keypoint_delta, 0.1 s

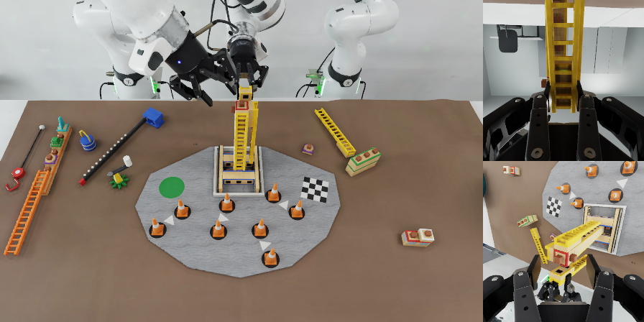R -28 531 565, 53 85 4, -85 53 -5, 60. L 29 623 672, 5 15 -99, 100 2 5, 32. Camera 890, 3 81 59, 100 -3 0

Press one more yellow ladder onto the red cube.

R497505503503499497494503503 L493497491464499499527500503
